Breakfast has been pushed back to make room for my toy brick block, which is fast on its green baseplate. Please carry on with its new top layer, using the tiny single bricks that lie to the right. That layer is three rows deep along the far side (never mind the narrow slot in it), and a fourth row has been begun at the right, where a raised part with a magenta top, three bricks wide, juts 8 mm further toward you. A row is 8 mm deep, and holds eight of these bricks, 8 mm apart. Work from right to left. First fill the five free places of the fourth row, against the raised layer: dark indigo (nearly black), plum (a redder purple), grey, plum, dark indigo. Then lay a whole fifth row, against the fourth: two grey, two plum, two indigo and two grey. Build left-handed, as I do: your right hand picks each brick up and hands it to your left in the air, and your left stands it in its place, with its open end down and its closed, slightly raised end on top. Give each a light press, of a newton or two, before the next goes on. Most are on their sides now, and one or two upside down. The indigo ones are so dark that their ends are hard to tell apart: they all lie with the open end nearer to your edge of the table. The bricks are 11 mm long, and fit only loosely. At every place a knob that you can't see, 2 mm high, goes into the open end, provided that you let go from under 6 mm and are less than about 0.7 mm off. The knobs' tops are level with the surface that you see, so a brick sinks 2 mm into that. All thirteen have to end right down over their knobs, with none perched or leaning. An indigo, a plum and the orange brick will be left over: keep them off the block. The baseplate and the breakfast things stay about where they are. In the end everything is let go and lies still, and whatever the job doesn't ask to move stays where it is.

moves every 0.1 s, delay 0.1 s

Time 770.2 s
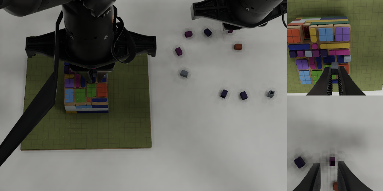C566 R545663354495597526599502512017 L491654324500600498600500504006

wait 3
R502501500 L501501501
R503503501 L502502502
R503507501 L502503502
R502509501 L502504502
R500510501 L502504502
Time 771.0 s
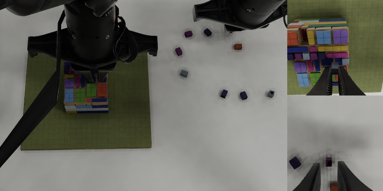C566 R546664354496597525599501512017 L492655325500600498600500504006

R500509500 L502503503
R500507500 L501502502
R500506499 L501502502
R501506498
R501505498
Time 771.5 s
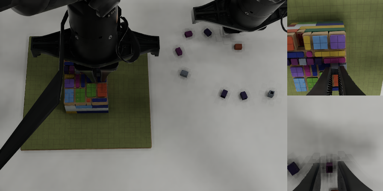C566 R545667355495597525599502512017 L493656325500600497600500504006

R501504498
R501504498
R501503498
R501503498
R501502498
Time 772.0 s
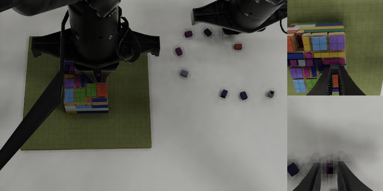C566 R545667355495597525599502512017 L493656326500600497600500504006

R501501499
hold
hold
hold
R500500500500500500489 L499500500500500500514
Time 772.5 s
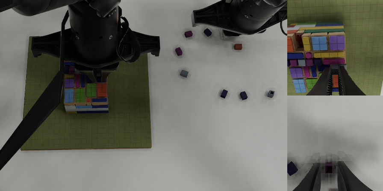C566 R546668355495597525599502512017 L493656326500600497600500504006

R500500500500500500489 L499500500500500500508
hold
hold
hold
hold
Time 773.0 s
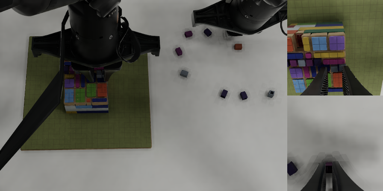C566 R546668355495597525599502512006 L493656326500600498600500504014

R500500500500500500506
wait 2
R500498500 L500498500
R500496500 L500495500
R500490500 L494493497
R500485500 L488491494
R500480499 L486491493
R499476500 L485494492
R498478501 L492498496
R498481502 L498501500
R497486502 L501502502
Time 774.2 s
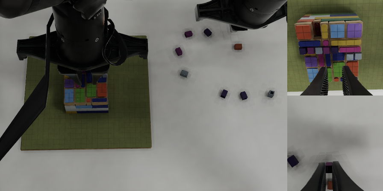C566 R547663354496597525599501512006 L489654323500600497600500505014

R497490502 L502503503
R497492502 L502504502
R497492502 L502504502
R497492502 L502502502
R497492502 L501501502
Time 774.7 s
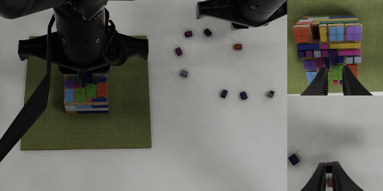C566 R547662354496597525599501512006 L489655324500600497600500505014

R497493502 L501500502
R498496501 L501500502
R499498500
hold
hold
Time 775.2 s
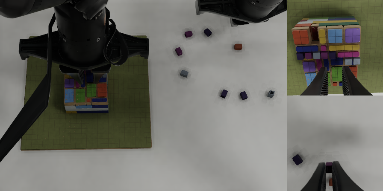C566 R546660355496597525599501512006 L489655324500600498600500504014

hold
L501502501
L502502501
L502503501
L502502501
L502503501
L501503500
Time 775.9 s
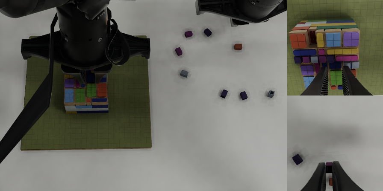C566 R546660354496597525599501512006 L490656325500600497600500504014

L500505500
L500506500
L500506499
L499505498
L499505498
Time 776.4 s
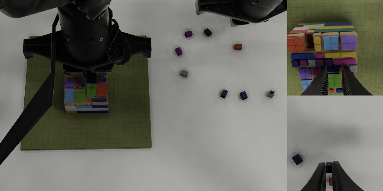C566 R546660355496597525599501512006 L490656325501600498600500504014

L499505498
R499496498 L499503498
R498491496500501502500 L499501498
R496487491498504504500 L499498498
R493486486497506506500 L499494498
R491485479495507508500 L496485506504498499500
R489485474494508509500 L492477514508497498500
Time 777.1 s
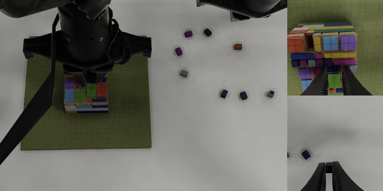C566 R545654353492596526600506507006 L490656326501600498600499504014

R487485468492509511500 L487468526516495495500
R485484465491510512500 L482464533522493493500
R482483463491510514500 L479460538528492490500
R480482462490510515500 L478456540531492488500
R478481460490511516500 L480449537534495484500
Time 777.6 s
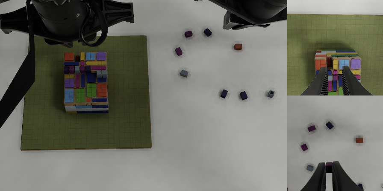C566 R539645343479596520597523494006 L484645337507597524599490510014

R477480458489511517500 L483442533537497481500
R476479457488511518500 L490436518537503477500
R475477457488510519500 L497431506537507474500
R475476456488509519500 L507431484534513472500
R474475456488509520500 L514433467532518470500
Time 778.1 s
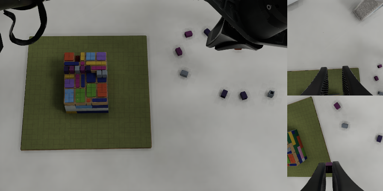C566 R530634328458590513587544477006 L479624346531569566592461497014

R475474456487508520500 L519442449526522471500
R475474457487508521500 L523450437520525473500
R476473458487507521500 L524460429515526476500
R476472458486507521500 L522467426512526478500
R478471460486506521500 L519475427508525480500
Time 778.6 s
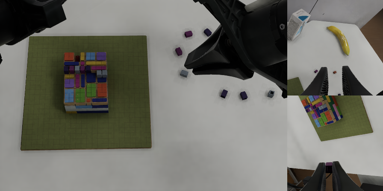C566 R521621312435576508568562461006 L487604326570528566566439456014

R480471461487505521500 L516479427506524482500
R482471463487504520500 L514482429504523484500
R483471464487504520500 L512485431503523485500
R485472466487503519500 L511486435502522486500
R487474468488503519500 L509488439502520487500
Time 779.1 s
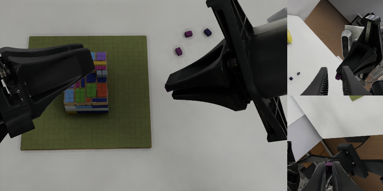C566 R513607299416555503545572447006 L494597299591505542534431436014

R490476471488502517500 L511489447501518489500
R491477473489502516500 L513491454500515492500
R492480477489502515500 L511492472499509494500
R493483479490501514500 L508495487499504496500
R493489484491501511500 L504498497
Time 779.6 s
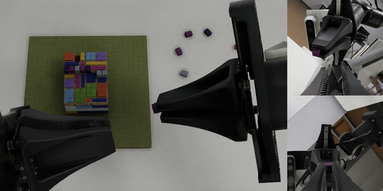C566 R510595288406534501526574437006 L500594281598494521511430430014

R492493487493501508500 L503499499
R494499492495501504500 L502499499
R497503498497501501500 L502499500
R499505501 L502499500
R500506500 L501498500
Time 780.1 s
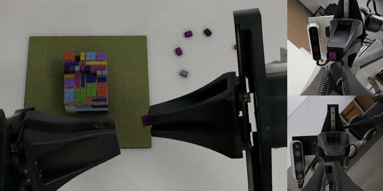C566 R508591284403525499519571433006 L501593281598493521510429430014

R500506500 L501498499
R500506500 L501497499
R500505501 L501497500
R500504501 L500498500
R500503501
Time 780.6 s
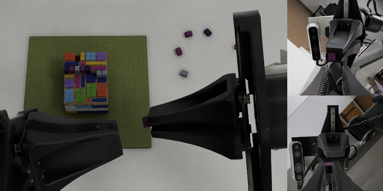C566 R508592284403525499519571432006 L501594280598493521510429431014

R500502500
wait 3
L504502502500500500509
L508504505500500500509
L510504505500500500505
L511502504
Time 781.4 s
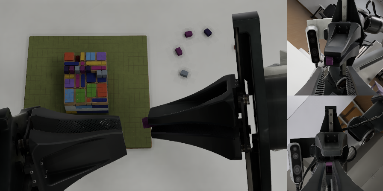C566 R508593284403526499519571432006 L502594281598493521509429430022

L512502503
L512499503
L509499502
L505500501
L502501500
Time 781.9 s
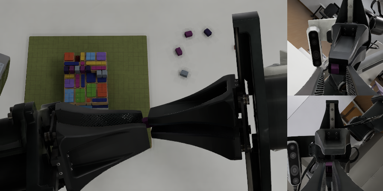C566 R508593284403526499519571432006 L507594283598493521509429431022

L501502500
L501502500
hold
hold
hold
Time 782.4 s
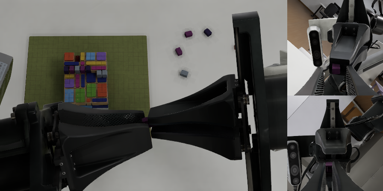C566 R508593284403526499519571432006 L507595283598493521510429431022

hold
L500499500500500500483
L500499500500500500483
L500500500500500500493
hold
hold
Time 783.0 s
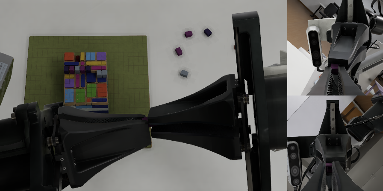C566 R508593284403526500519570432006 L507594283598493520509429431006

hold
L500500500500499500506
hold
hold
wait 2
R500500500500500500514
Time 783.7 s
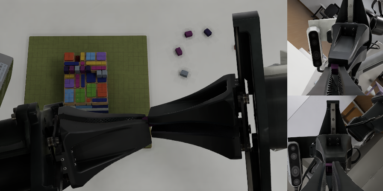C566 R508593284403526500519570432006 L507594283598493521510429431006

R500500500500500500510
R500500500500500500505
hold
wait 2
R505503508497499495500 L495503512500497503500
R511506517494499490500 L491507523500493506500
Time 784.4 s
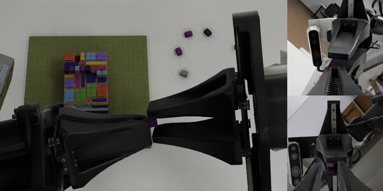C566 R508593284403526500519570431017 L507595283597494521510429431006

R512515527490498483500 L492513538499488511500
R510524533487498477500 L495518546498485514500
R510534539485499472500 L496523555497482518500
R511541543484501470500 L495528561495481520500
R513545547486503469500 L492535567493478523500
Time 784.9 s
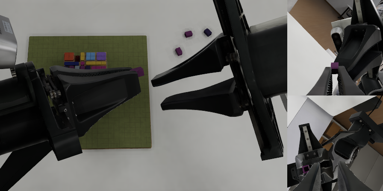C566 R511602296414551492538550422017 L504600299592509538534431436006

R515548550487505468500 L488539569491477525500
R517550552490507468500 L483546568487476528500
R519551553491508468500 L478551566484475530500
R519551553494509469500 L474557557480476532500
R519551553496510470500 L471562548476478534500
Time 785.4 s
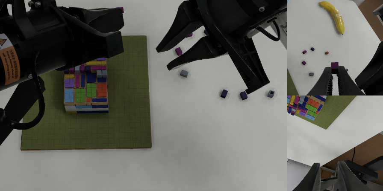C566 R515623317443581487547518413017 L499615325566546559574444463006

R518550551499510472500 L472563530472482534500
R517549550501510473500 L473562515468485533500
R516548548503510475500 L478556497466490529500
R514546547505509477500 L483551486465493527500
R513542543506508480500 L489543477466497523500
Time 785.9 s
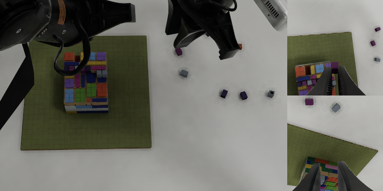C566 R521646337476597490539500408017 L490638334524588541597475498006

R510539541507507483500 L493537472468499520500
R508535535508506487500 L497531473471500516500
R507532530508505490500 L501528476475501513500
R505520521506503494500 L502521485483501508500
R503510515505501497500 L502515493491501504500
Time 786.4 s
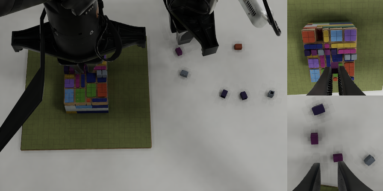C566 R525663348497600496531497405017 L489650325502600503600498505006

R501502510504500499500 L501509498496501502500
R500499509504500500500 L500507500
R500498508503500500500 L500506501
R500498507 L499506501
R500498507 L499505501
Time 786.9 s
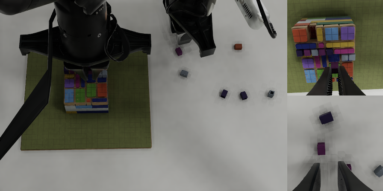C566 R525666350498600498531498405017 L490653325501600498600499504006

R500497507 L499504500
R500496507 L499503500
R500497506 L498503500
R500497505 L498503500
R500498503 L499503500
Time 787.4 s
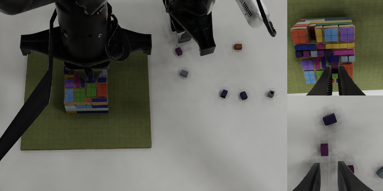C566 R525665351499600499531499405017 L490653325501600498600499504006

L499502500
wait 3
R501502501 L499501501
R502503502 L498502502
R502506502 L499503502
R502509501 L500504503
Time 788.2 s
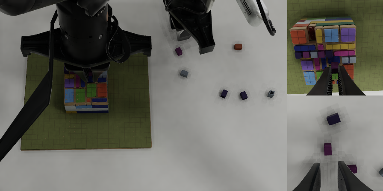C566 R525665351498600500531500405017 L490654324500600498600500504006

R502510500 L501505503
R503511499 L501504503
R503510499 L501503503
R504510498 L501502503
R504509497 L501501503
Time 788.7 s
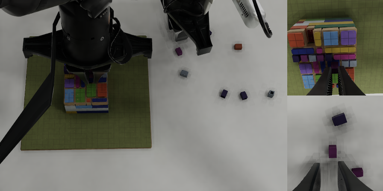C566 R524667352498600501531502405017 L490656325499600497600501504006

R504508497 L501501503
R505506497 L501500502
R505506496 L500500502
R505505496 L500500502
R504505496 L500500502
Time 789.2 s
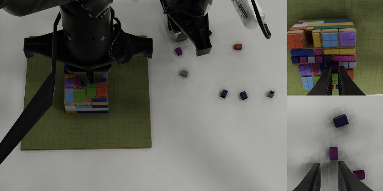C566 R524668352498600501531502405017 L490656325499600497600501504006

R504504497
R502503498
R502502498
hold
hold
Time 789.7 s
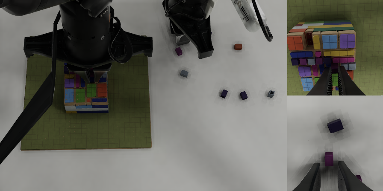C566 R525670352499600500530500405017 L490656325500600497600500504006

hold
hold
R499499501500500501489 L499497498
R499500501500500501489 L497495497
R499499501 L495490494
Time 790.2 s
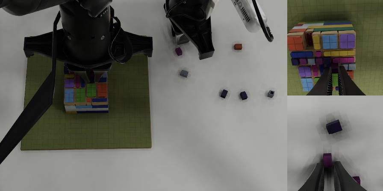C566 R525670352499600499531500405008 L490656325500600497600500504006

L492484491
R499498500 L492484490
R499496500 L493486491
R499490500500501500506 L495494494
R499484500 L498500497
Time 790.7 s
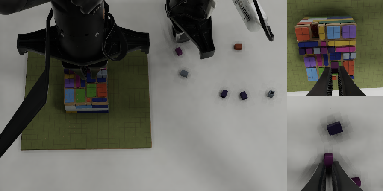C566 R526670352499600500531500405006 L489651324501600499600499504006

R498479501 L499504499
R498475501 L500505500
R498477501 L501505500
R498481500 L501504500
R498487499 L501503501
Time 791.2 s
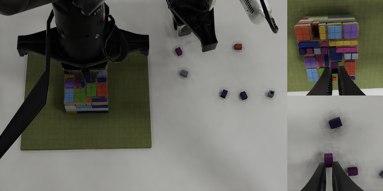C566 R526664352499600500531500405006 L489653324501600498600500504006

R498490499 L501502501
R498492500
R498492500
R498493500
R498493500
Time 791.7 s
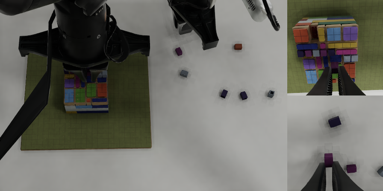C566 R526663352499600500531500405006 L489653324500600498600500504006

R498494500
R499496500
R499498500
hold
hold
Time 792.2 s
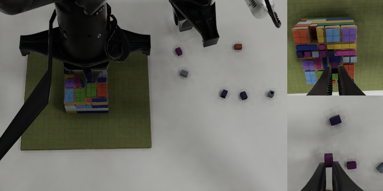C566 R526662352499600500530500405006 L490653325500600498600500504006

hold
L499500501
L498500502
hold
hold
L500500499
L502500497
L501500497
L500500498
L500500498
L500500497
L500500497
L500500498
L500500498
L500500498
L500500498
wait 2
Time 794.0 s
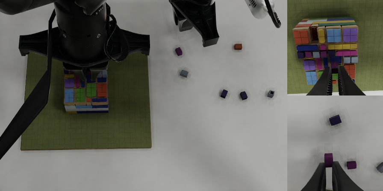C566 R526662352499600500530500405006 L489654325500600498600500504006

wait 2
L502502500
L503504501
L504505502
L503506502
L503507503
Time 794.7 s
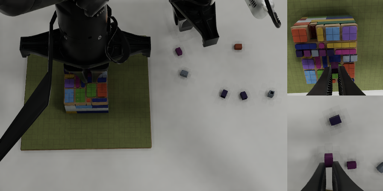C566 R526662352499600500530500405006 L490654324500600497600500504006

L504506504
L504505505
L505504506
L505503506
L504502505
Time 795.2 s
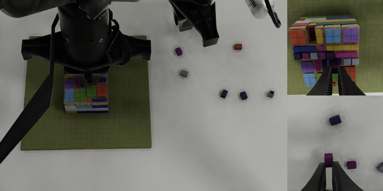C566 R526662352499600500530500405006 L490656324499600496600501504006

L504501505
L503501505
L503501504
L502501502
hold
